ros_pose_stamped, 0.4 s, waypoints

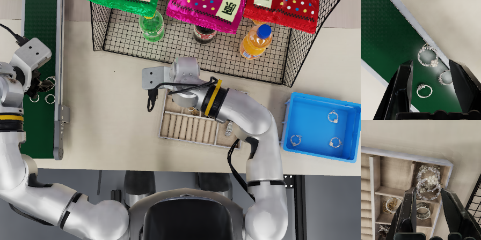R 301 14 42, -1 7 -100, 100 -1 -1, 26. L 305 328 116, 19 -17 -97, -64 -77 1, 37. Camera 142 14 866, 9 -1 -100, 0 -100 0
right_pose: {position: {x: 0.3008, y: 0.0141, z: 0.0416}, orientation: {x: -0.710, y: -0.704, z: -0.022, w: 0.030}}
right_gripper: {position: 0.0263}
left_pose: {position: {x: 0.3055, y: 0.3284, z: 0.1156}, orientation: {x: 0.932, y: -0.338, z: 0.119, w: 0.050}}
left_gripper: {position: 0.0370}

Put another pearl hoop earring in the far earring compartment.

right_pose: {position: {x: 0.3007, y: 0.0143, z: 0.0364}, orientation: {x: -0.708, y: -0.705, z: -0.022, w: 0.030}}
right_gripper: {position: 0.0181}
left_pose: {position: {x: 0.3063, y: 0.3301, z: 0.0871}, orientation: {x: 0.947, y: -0.294, z: 0.123, w: 0.043}}
left_gripper: {position: 0.0369}
